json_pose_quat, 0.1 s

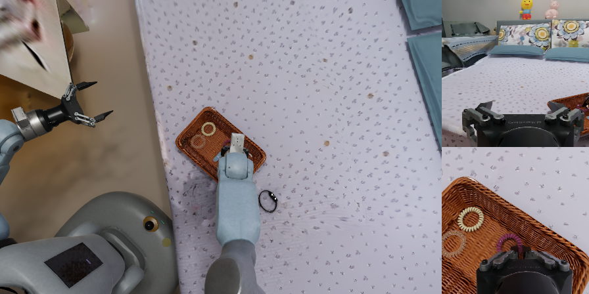R 600 -58 33, 27 20 -94, 60 -80 0, 8. L 419 325 248, 92 -27 -29, -29 -96 0, 104. Camera 453 -126 1166, 10 9 -99, 68 -73 0
{"right": {"position": [0.600, -0.058, 0.033], "rotation": [0.053, -0.934, -0.312, -0.163], "gripper": 0.008}, "left": {"position": [0.419, 0.325, 0.248], "rotation": [0.085, 0.794, -0.118, 0.590], "gripper": 0.104}}

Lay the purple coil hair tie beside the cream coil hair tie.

{"right": {"position": [0.602, -0.056, 0.060], "rotation": [0.053, -0.934, -0.313, -0.166], "gripper": 0.001}}
